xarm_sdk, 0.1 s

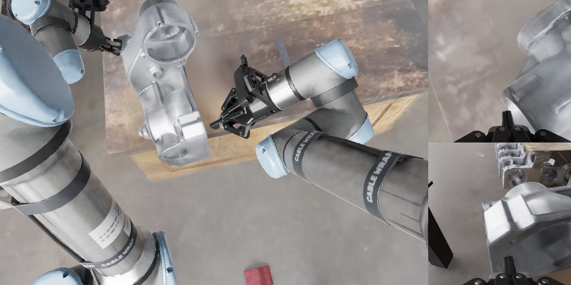R 414 91 150, -19 76 -63, 97 25 0, 0. L 655 432 102, 41 -14 -90, -11 -99 10, 0. Camera 84 4 792, 40 12 -91, 14 -99 -7
right.set_servo_cartesian([414.5, 91.2, 149.8, 179.7, -51.3, 104.8])
right.set_gripper_position(0)
left.set_servo_cartesian([655.1, 431.6, 102.4, 173.8, -25.1, -3.9])
left.set_gripper_position(0)

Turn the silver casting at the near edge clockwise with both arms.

right.set_servo_cartesian([410.3, 100.8, 147.6, 180.0, -51.2, 104.6])
right.set_gripper_position(3)
left.set_servo_cartesian([659.5, 423.1, 100.5, 173.9, -25.0, -4.0])
